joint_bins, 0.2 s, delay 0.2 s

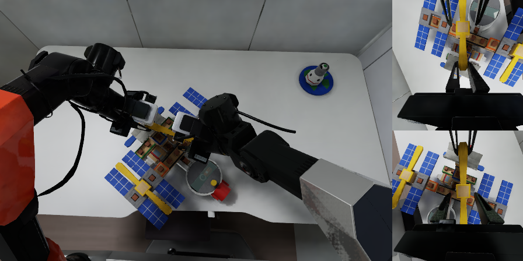R joints 39 122 -82 4 18 -29, 342 64 139, 23 65 -72, 97 -24 9, 49. L joints -13 122 -99 57 -31 92, 365 159 152, -3 -53 -85, -97 23 -11, 19. Camera 178 23 690, 32 2 -95, 8 -100 0

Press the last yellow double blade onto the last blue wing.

128 130 126 129 128 128 122 128 128 128 128 128 128 0
